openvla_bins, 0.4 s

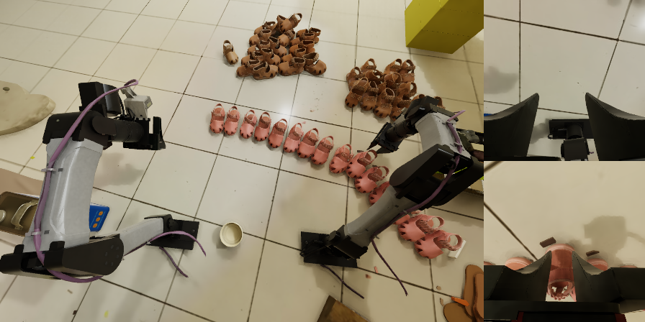R 581 -53 723, 15 22 96, 76 59 -26, 30. L -305 -59 567, 8 -11 99, 99 8 -7, 68. Camera 728, -4 -34 -94

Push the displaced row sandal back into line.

124 135 135 125 127 128 88 128 128 128 128 128 128 202
